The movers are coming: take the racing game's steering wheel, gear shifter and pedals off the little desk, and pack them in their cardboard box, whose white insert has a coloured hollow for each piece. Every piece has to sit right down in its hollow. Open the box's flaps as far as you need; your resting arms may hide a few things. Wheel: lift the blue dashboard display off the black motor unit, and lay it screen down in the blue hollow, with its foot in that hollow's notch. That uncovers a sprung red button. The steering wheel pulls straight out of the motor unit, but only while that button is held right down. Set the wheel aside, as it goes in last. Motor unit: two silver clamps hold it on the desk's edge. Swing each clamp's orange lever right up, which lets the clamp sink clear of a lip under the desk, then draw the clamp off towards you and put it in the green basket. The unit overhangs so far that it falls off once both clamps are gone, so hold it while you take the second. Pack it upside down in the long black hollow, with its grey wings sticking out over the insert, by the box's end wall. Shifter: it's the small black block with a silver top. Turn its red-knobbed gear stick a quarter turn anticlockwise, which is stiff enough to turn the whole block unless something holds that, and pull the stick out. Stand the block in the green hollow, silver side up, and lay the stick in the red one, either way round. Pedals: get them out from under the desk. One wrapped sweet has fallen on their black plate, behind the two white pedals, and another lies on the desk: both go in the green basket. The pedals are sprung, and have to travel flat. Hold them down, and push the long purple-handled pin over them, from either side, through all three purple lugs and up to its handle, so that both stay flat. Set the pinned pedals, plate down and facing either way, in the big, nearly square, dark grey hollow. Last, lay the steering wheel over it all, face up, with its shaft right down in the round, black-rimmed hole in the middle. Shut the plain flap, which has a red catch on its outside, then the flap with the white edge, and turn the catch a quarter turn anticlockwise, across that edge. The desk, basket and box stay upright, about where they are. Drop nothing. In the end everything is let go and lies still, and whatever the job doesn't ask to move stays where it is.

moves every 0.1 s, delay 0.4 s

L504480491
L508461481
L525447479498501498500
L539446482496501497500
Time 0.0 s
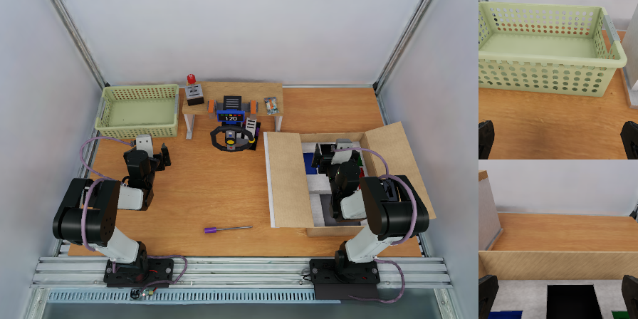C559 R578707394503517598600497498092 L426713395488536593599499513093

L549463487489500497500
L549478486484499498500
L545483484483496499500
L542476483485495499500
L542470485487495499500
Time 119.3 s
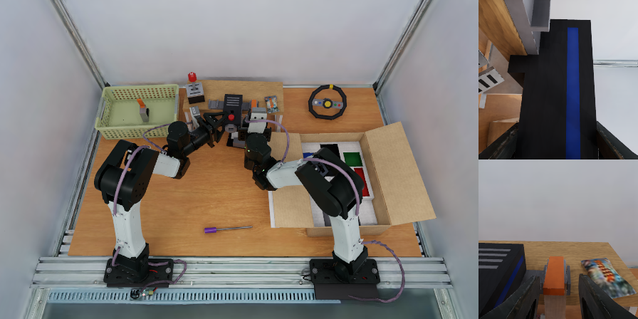C559 R514686415504496600600500496030 L493692411575500566500400501046

R496508505498499498500
R497508505
R497508505
R497508505
R497508505
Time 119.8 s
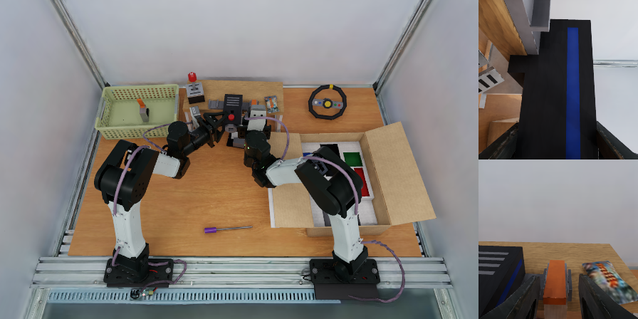C559 R514686416504497600600500496030 L493692411575500566500400501046

R497508505
R498507504
R499505502
R499502501
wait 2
R500500500500500500470
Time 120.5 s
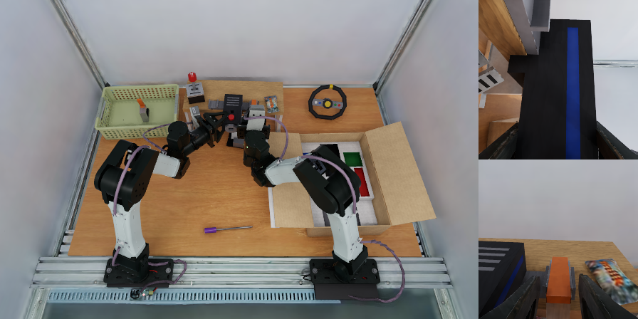C559 R514688417504498600600498496030 L493692411575500566500400501046

R500500500500500500470
R500500500500500500484
R500500500500500500485
R500500500500500500485
R500500500500500500485
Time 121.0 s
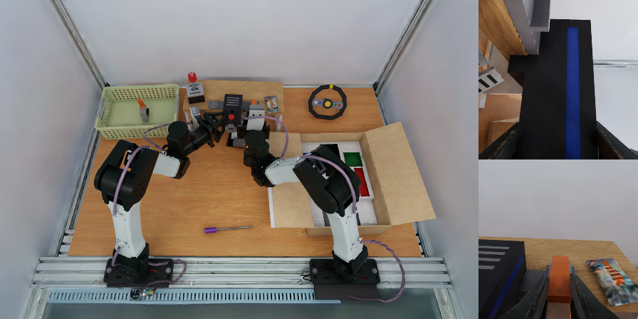C559 R514688417504498600600498496016 L493692411575501566500400501046

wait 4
R500498501492500500490
R500496502484499501490
R500494503477499500490
R500494502472499501490
R500494501471498501490 L500501499
R501495501470498501490 L499502498
R501495501470497501490 L499502498
R501496500470497502490 L500502498
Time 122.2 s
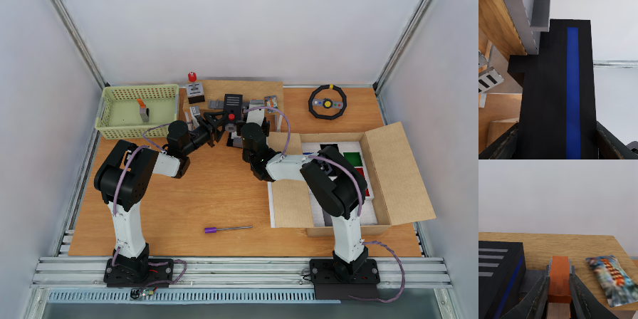C559 R513687419505513599600499495016 L493692411575501566500400502046

R502496499470497502490 L500502497
R501497499472498502490 L500502497
R501499496480500502490 L500502497
R501500494488501502490 L500502497
R501501492495501501490 L500502497
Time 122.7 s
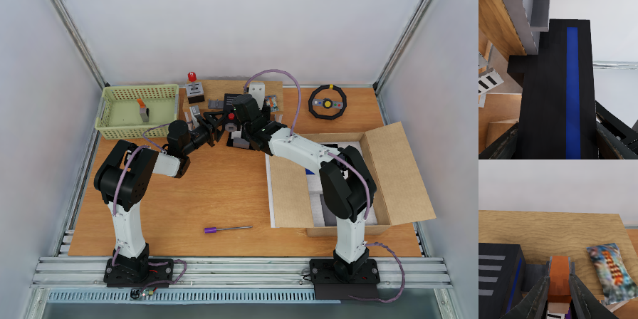C559 R513684421504548588600498497016 L493692411575501566500400502046

R501500493 L500502497
R501500495 L500502497
R501500495 L500502498
R501500495 L500501498
R501500495 L500501499
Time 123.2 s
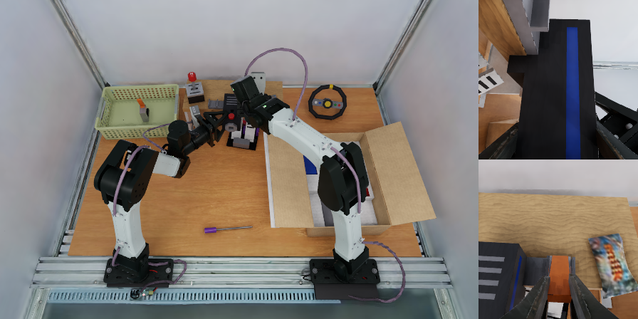C559 R513684422502561579600499498016 L493692411575501566500400502046

R501500495
R501500495
R501500495
R502500496
R503500496
R503500497
R503500497
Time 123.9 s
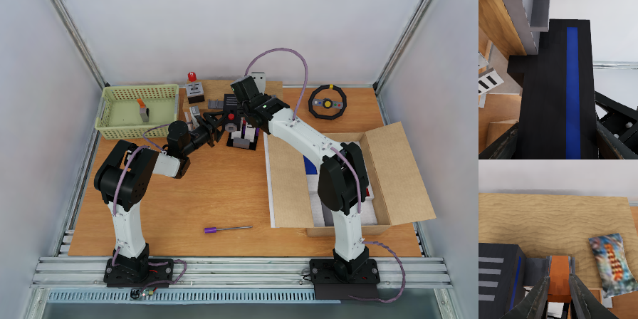C559 R513684422502561579600499498016 L492692411575501566500400501046

R503500497
R503500497499501499509
R503500497
R503500497
R503500497
R503500497
R503499504
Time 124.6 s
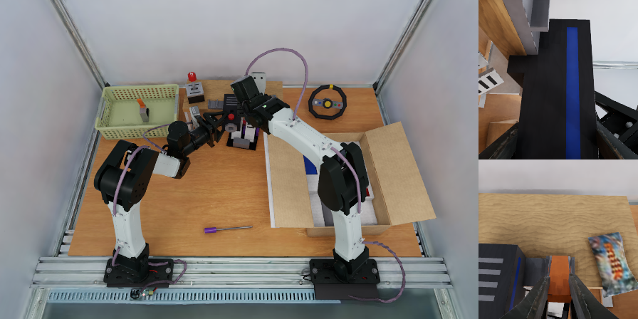C559 R514684422502561579600500497016 L492692411575501566500400501046

R504498511501500499500
R503497517503500499500
R501497522505500499500
R501497528508500499500
R502497532510500500500
R502500535512500500500
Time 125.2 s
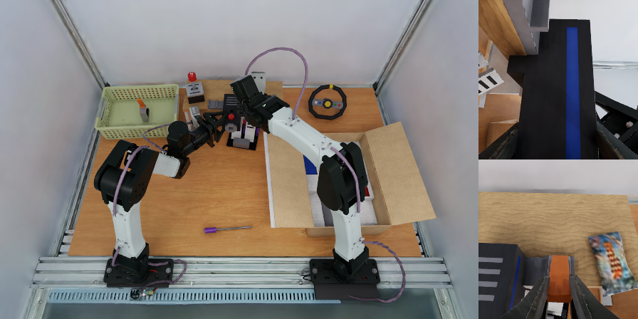C559 R513684422503562578600499497016 L492692411575501566500400501046

R503502539513500500500 L501501498
R504505539513501500500 L501501498
R505507536512501499500 L501501498
R505507529510501499500 L501502498
R504506522508501499500 L502502498
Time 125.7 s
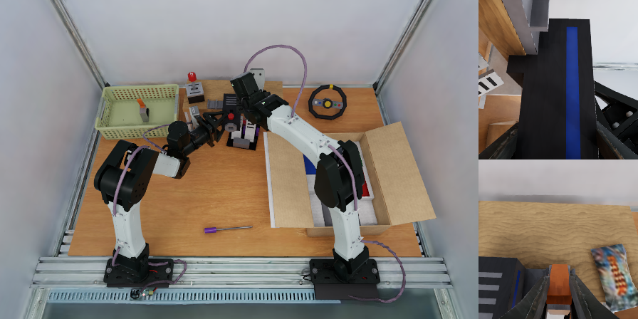C559 R513683427502558581600499498016 L492692411574500567500400501046

R504506516506501499500 L502501498
R504506513505501499500 L502501498
R505506513504501499500 L501502498
R504506509503501499500 L501502498
R504505505503501499500 L501501498
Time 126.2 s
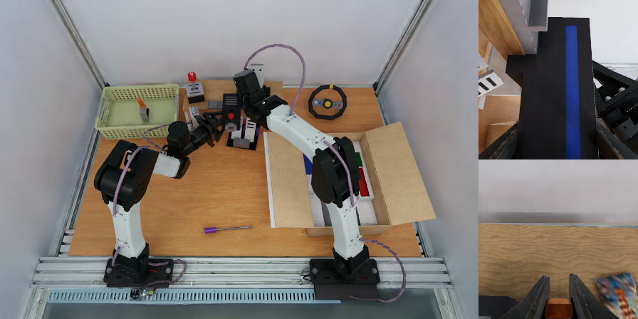C559 R513684434501552585600500499016 L492692411574500567500400501046

R504505503 L502502498
R504504500501501499500 L502502498
R504504497 L502501497
R504503494500501499500 L502502498
R504503494 L502502498
